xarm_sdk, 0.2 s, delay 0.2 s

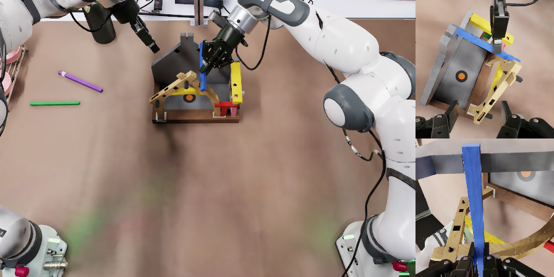R 527 -11 234, -51 60 -62, 0 -71 -70, 12. L 549 149 331, -20 -48 -85, -87 -32 38, 60. Camera -188 0 1147, 45 -2 -89, -1 -100 1
right.set_servo_cartesian([526.6, -10.5, 234.1, -131.4, 21.1, 22.6])
right.set_gripper_position(116)
left.set_servo_cartesian([548.7, 149.0, 330.8, 156.0, -20.9, -60.9])
left.set_gripper_position(580)

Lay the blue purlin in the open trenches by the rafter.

right.set_servo_cartesian([526.6, -4.4, 229.8, -131.8, 20.6, 22.4])
right.set_gripper_position(0)
left.set_servo_cartesian([548.5, 148.9, 330.9, 156.0, -20.9, -60.9])
left.set_gripper_position(586)
